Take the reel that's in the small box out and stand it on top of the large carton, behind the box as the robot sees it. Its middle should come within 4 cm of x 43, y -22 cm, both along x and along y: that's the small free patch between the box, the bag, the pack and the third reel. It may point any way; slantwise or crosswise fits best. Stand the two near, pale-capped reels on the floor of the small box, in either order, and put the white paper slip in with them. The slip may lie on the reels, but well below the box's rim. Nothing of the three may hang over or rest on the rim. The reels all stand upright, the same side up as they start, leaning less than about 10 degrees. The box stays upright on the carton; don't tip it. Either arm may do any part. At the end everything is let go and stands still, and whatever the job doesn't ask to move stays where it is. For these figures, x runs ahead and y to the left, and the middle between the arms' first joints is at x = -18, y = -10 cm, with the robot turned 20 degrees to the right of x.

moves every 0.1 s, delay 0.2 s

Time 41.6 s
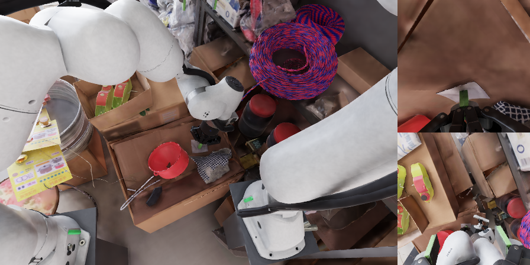C560 R510607418499599510598499519088e560513306 L519716358478596486594518471000e457570331

L503500509
L503500509
L503500509
L503500509
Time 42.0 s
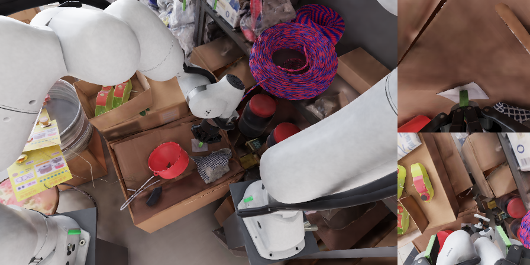C560 R510607418499599510598499519088e560513306 L520716360477596486594518471000e457570331

L503500510
L503500509
L503500510
L503500510
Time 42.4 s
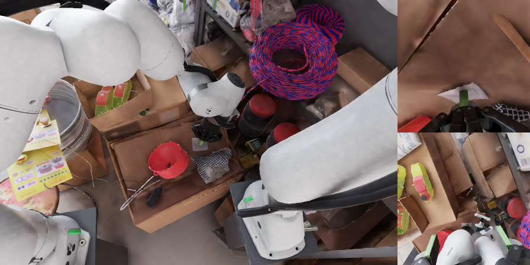C560 R510607418499599510598499519088e560513306 L520715361477596486594518471000e457570331

L503500509
L503500510
L503500510
L503500510
